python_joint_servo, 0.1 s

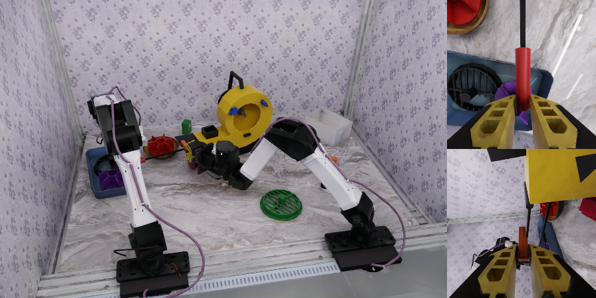R joints 53 137 75 65 15 95, 403 168 128, 78 63 3, -4 10 -99, 14. L joints 14 121 102 -72 12 87, 395 384 93, 3 -19 -98, -95 -32 4, 18. Camera -735 226 941, 80 -13 -58, -16 -99 0
right.servo_j([0.928, 2.393, 1.301, 1.132, 0.257, 1.660])
right.gripper.move(0.014)
left.servo_j([0.246, 2.113, 1.783, -1.263, 0.202, 1.523])
left.gripper.move(0.018)

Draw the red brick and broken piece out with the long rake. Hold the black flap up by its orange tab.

right.servo_j([0.922, 2.389, 1.301, 1.129, 0.243, 1.661])
right.gripper.move(0.000)
left.servo_j([0.316, 2.117, 1.810, -1.312, 0.153, 1.619])
left.gripper.move(0.000)
